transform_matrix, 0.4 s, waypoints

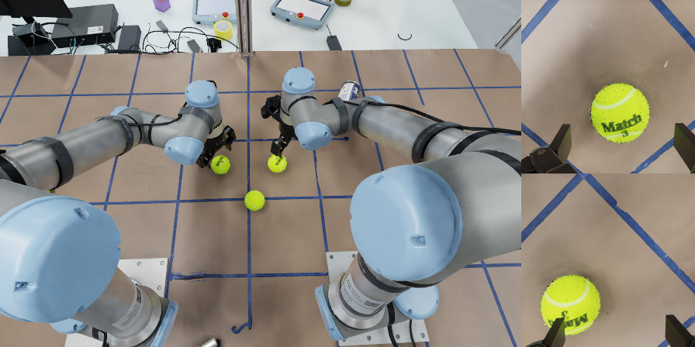R 464 -139 85, 1 0 -100, 72 -70 1, 87. L 429 93 83, 1 0 -100, 71 -70 0, 87. Camera -27 -24 888, 44 -2 -90, -4 -100 1
right matrix: 0.699 0.715 0.007 0.464 0.715 -0.699 -0.003 -0.139 0.003 0.007 -1.000 0.085; gripper: 0.087
left matrix: 0.701 0.713 0.007 0.429 0.713 -0.701 0.002 0.093 0.007 0.003 -1.000 0.083; gripper: 0.087

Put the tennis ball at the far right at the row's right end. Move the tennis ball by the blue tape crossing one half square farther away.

right matrix: 0.699 0.715 0.004 0.564 0.715 -0.699 -0.002 -0.316 0.001 0.004 -1.000 0.086
left matrix: 0.702 0.712 0.006 0.429 0.712 -0.702 0.003 0.093 0.006 0.002 -1.000 0.083
